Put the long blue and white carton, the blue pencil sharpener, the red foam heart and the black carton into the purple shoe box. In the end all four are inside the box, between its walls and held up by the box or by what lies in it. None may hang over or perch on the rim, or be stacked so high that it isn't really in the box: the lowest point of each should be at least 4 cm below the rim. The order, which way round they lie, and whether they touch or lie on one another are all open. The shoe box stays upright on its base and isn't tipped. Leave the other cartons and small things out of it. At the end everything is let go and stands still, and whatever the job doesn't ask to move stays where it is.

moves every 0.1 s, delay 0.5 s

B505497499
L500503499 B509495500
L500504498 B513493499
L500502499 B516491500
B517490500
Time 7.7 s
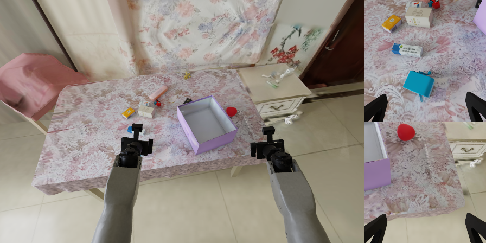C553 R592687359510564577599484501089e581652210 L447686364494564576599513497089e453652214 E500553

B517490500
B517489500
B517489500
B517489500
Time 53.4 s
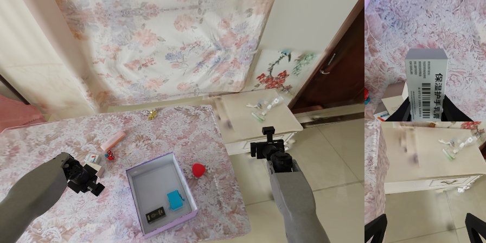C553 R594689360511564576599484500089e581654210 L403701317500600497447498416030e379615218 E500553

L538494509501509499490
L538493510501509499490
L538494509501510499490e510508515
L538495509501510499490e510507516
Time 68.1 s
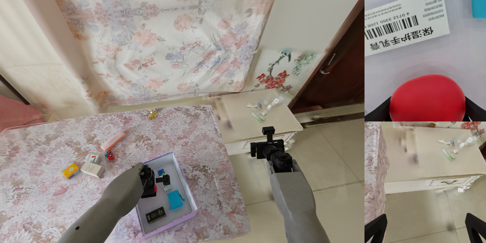C553 R594689360511564576599484500089e581654210 L459731321500600501514501401065e415643227 E500553

hold
hold
hold
hold
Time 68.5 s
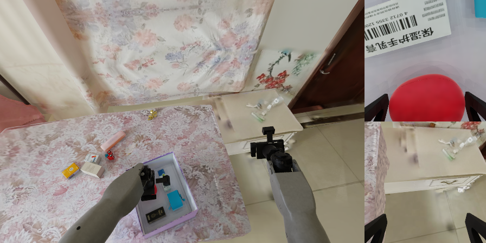C553 R594689360511564576599484500089e581654210 L459732321500600501514501401087e416643227 E500553

hold
hold
hold
L500492500
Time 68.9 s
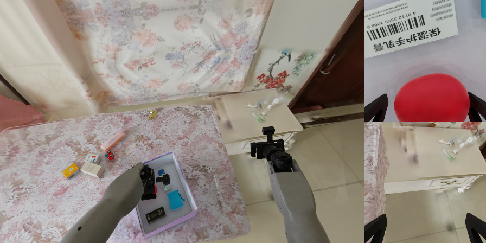C553 R594689360511564576599484500089e581654210 L459732321500600502515502401087e416644227 E500553

L500484500
L499468499
L495455499
L493448496
L492448494
L494450489
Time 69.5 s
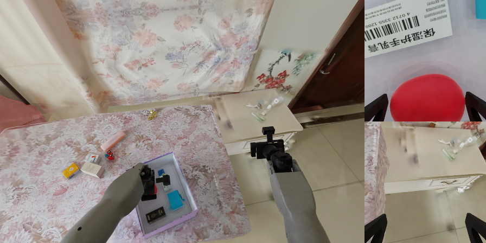C553 R594689360511564576599484500089e581654210 L460730320501600500515500401087e415643226 E500553

L496451487e480488490
L496455487e484490491
L497460488
L499473489
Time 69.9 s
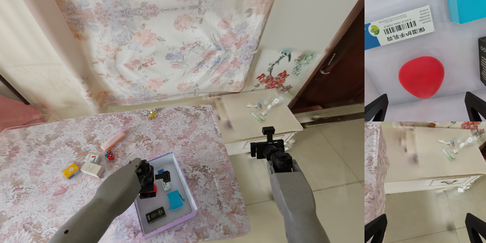C553 R594689360511564576599484500089e581654210 L460711318501600500515500401087e408639225 E500553

L497481493
L497490498
L496497500
L496499501
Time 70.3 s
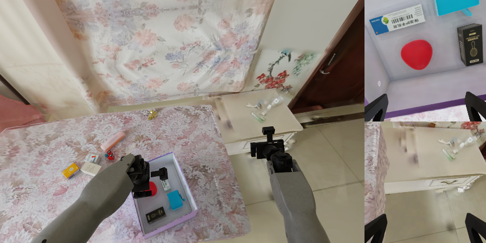C553 R594689360511564576599484500089e581654210 L460693313501600501515500401087e401635222 E500553

L497499501
L497499501
L497500501
L497499502
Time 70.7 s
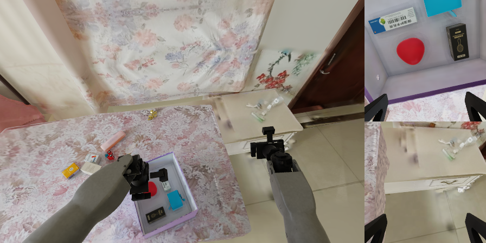C553 R594689360511564576599484500089e581654210 L460689311501600500514500401087e398633222 E500553

L497499502
L497499501
L498499501
L498499501
L498500501
L498499501
L498499501
L498500501
L498500501
L498500501
hold
L498499501
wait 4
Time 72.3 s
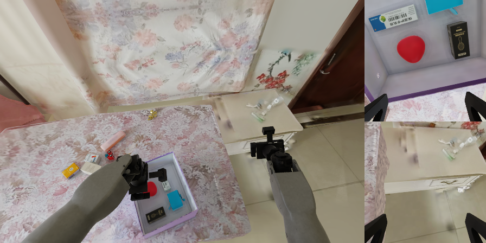C553 R594689360511564576599484500089e581654210 L459689311500600500515500401087e397633222 E500553

done
